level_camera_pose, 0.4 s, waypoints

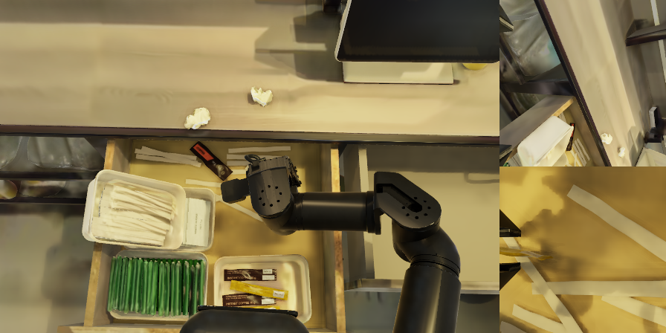R 98 1071 280, 26 96 6, -18 -1 98, 25. L -540 706 131, 41 59 70, 86 2 -52, 105. Camera 904, 0 95 31, 100 0 0
R524768320526596506482499598025 L365677283541559570586502448105

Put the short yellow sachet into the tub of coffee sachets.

R525768320526596505482499598000
